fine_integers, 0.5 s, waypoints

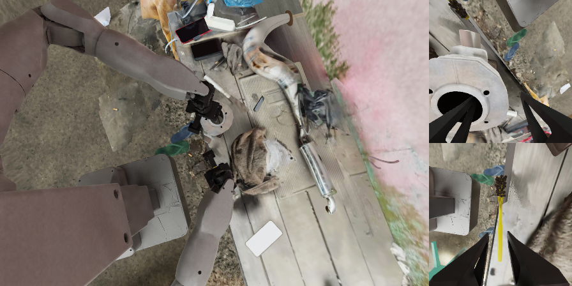R 423 44 23, -9 20 -98, 98 20 -5, 34. L 444 286 98, -2 1 -100, -80 60 2, 80. Camera 411 32 965, 4 14 -99, 96 -28 0
42339,4378,2257,-18712,-22694,-1501,3410,44427,28601,9785,13951,-28017,-221,7959

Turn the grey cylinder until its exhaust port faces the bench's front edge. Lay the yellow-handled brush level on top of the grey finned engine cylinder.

42434,4477,1288,-18710,-22690,-1497,2781,44793,28615,9255,14110,-28051,7,7961
